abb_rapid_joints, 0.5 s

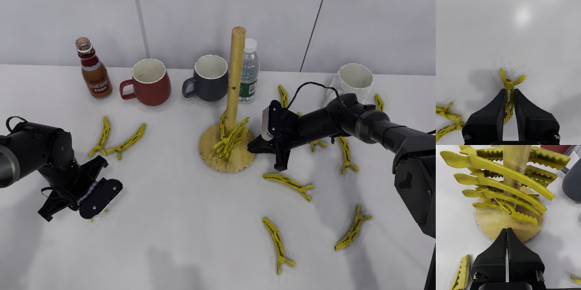R joints 8 124 -82 60 53 -118, 416 -82 23, 7 72 -69, 100 -7 3, 0. L joints -11 93 -51 2 51 112, 267 259 35, -1 -1 -100, -82 57 0, 12. Camera 1 4 695, 53 0 -85, 2 -100 2
T_ROB_R: MoveAbsJ [7.6,124.5,-81.6,59.5,53.2,-117.9], vmax, fine, tool0;
T_ROB_R: g_MoveTo 0.0;
T_ROB_L: MoveAbsJ [-10.8,92.8,-51.0,1.5,51.2,111.7], vmax, fine, tool0;
T_ROB_L: g_MoveTo 12.4;

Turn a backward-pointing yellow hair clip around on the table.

T_ROB_R: MoveAbsJ [7.5,125.7,-80.8,58.4,52.5,-117.7], vmax, fine, tool0;
T_ROB_L: MoveAbsJ [-10.9,93.2,-52.0,2.3,51.5,112.2], vmax, fine, tool0;
T_ROB_L: g_MoveTo 0.0;
